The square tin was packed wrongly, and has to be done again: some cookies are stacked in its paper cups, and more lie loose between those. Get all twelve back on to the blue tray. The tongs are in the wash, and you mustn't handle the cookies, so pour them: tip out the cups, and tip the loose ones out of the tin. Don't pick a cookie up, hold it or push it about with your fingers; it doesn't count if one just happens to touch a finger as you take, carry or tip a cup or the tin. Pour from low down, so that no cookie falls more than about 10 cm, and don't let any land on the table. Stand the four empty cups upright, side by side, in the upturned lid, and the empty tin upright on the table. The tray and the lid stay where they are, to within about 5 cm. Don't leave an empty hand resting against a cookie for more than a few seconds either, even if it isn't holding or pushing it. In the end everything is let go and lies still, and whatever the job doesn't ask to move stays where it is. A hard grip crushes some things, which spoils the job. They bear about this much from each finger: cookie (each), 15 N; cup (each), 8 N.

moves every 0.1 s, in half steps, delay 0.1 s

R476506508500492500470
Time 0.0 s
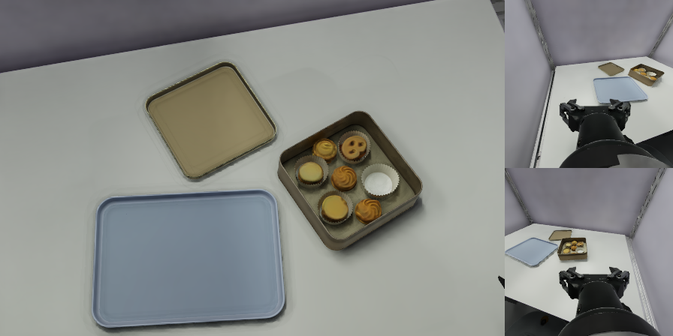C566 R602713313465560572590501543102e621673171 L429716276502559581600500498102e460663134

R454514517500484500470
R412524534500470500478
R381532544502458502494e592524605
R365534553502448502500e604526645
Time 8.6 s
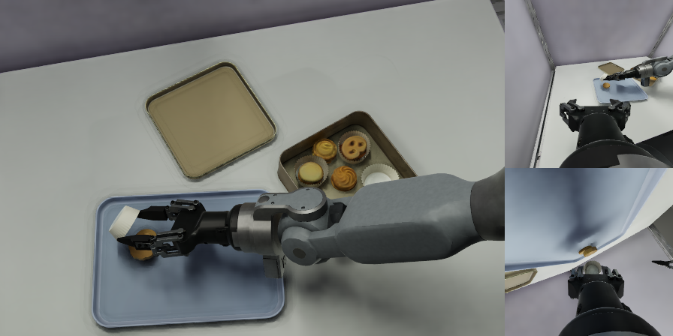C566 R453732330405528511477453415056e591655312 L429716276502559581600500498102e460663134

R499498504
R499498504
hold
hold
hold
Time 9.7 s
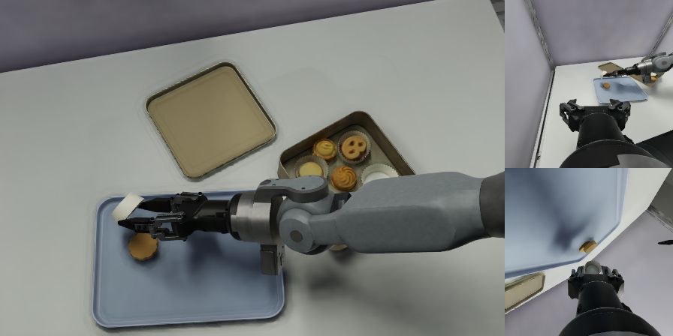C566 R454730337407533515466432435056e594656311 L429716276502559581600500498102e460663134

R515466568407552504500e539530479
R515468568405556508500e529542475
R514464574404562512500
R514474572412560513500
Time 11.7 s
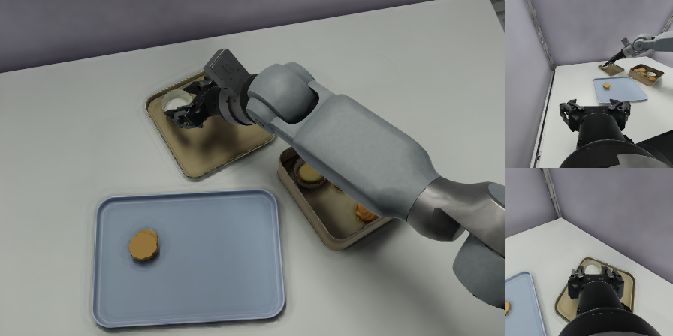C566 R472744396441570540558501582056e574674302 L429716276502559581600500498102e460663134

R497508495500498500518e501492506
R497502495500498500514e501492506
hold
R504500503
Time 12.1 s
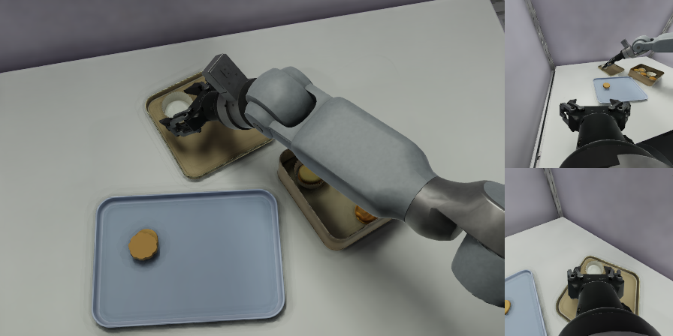C566 R471745395440570539557502582073e574673302 L429716276502559581600500498102e460663134

hold
hold
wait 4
R505488497
R507476495
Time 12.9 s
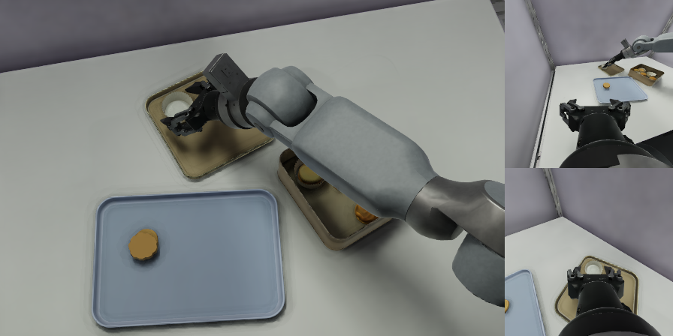C566 R471745395441570539556502583074e575673302 L429716276502559581600500498102e460663134

R514460491
R517448485
R528450481e563484510
R533456476500496500500e569476513
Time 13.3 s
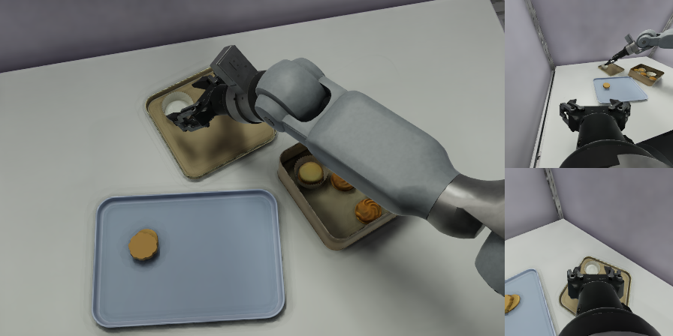C566 R475737393441570539557502582074e583672303 L429716276502559581600500498102e460663134

R570464467500480492500
R590464456496466491500
R625470457497456485500
R639472454498450481500
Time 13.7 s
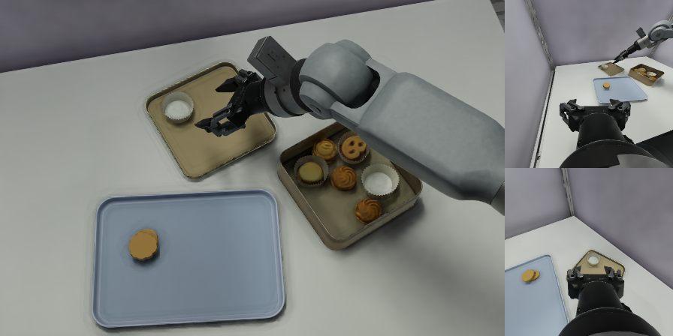C566 R490730385438574526541503591074e600664306 L429716276502559581600500498102e460663134

R643478455498448479500e583406512
R639484456500450482500e564416506
R634494459501454482500
R632502459501454482500
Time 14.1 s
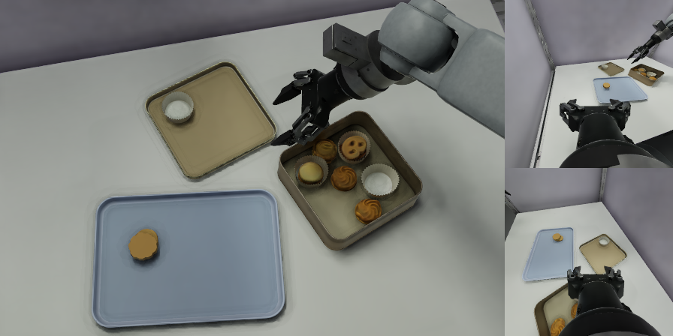C566 R517725376443582501504502600074e617647308 L429716276502559581600500498102e460663134

R633500457501452482500
R639500458504452480500
R629500464507458483500e545480478
R615500463507460487500e543486476
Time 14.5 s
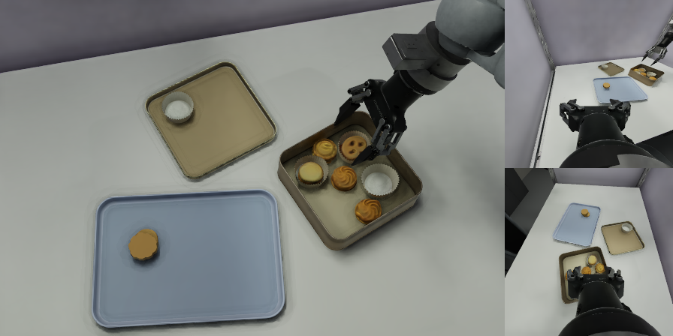C566 R543725367457589485468501595074e626638306 L429716276502559581600500498102e460663134

R578498468503470493500
R552498482503480493500
R522500490503490496500
R505500497
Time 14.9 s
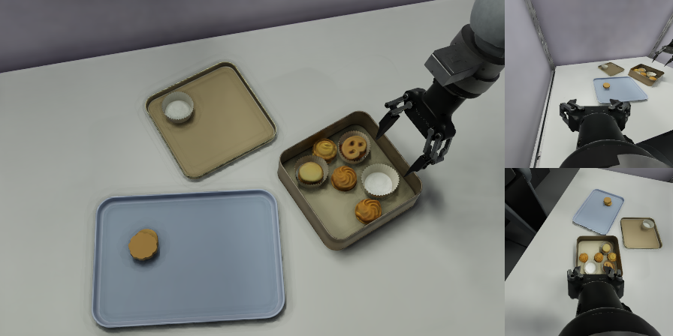C566 R557725362466592480451501587074e632636302 L429716276502559581600500498102e460663134

hold
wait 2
R496518497
R496532497
R496554491
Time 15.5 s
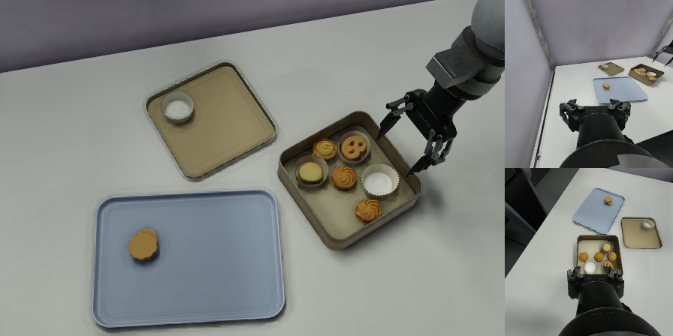C566 R558727362466592480450500587074e632636302 L429716276502559581600500498102e460663134

R491566492
R492568490
R493562493
R495546495
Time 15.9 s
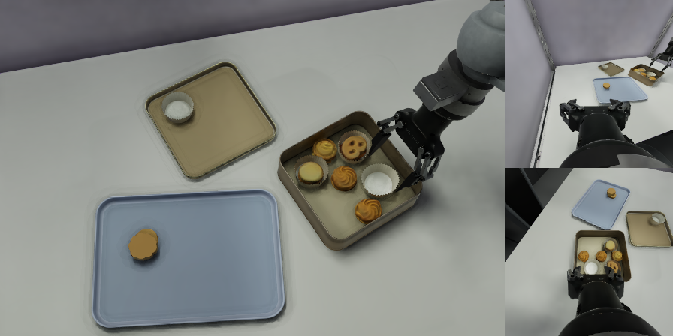C566 R556739361466592480450500587074e629641303 L429716276502559581600500498102e460663134

R497534495
R496520497500500500495
R498512498500500500495e493496507
R498506500500498500495e493492507
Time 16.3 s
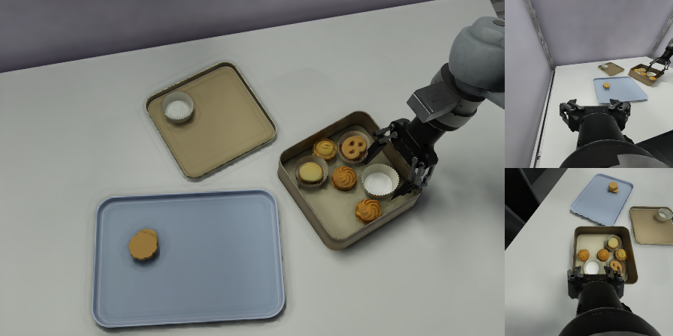C566 R556745360466592480450501587071e628644303 L429716276502559581600500498102e460663134

R500500502500498500495
R498498502500500500495
R498500500498500500495
R498500500500500500495
